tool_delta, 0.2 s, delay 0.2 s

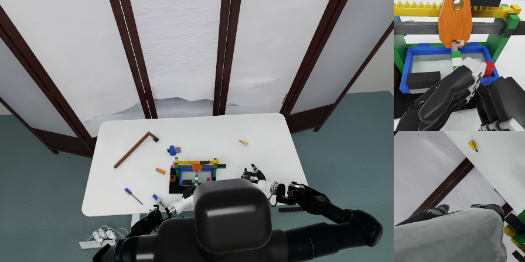R 244 1025 501, -8 16 98, -69 70 -17, 34, tips -18 137 186, -13 183 189, -25 143 149, -46 148 144, -68 151 138. L -8 1095 445, 17 46 87, 98 -10 -14, 12, tips 45 122 189, 46 177 194, 49 130 148, 69 134 140, 89 138 129. Camera 1182, -1 82 57, 100 1 0

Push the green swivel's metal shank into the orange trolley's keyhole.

R500500500500500500506t500500500 L504498505500500500488t500500500i500500500m500500500
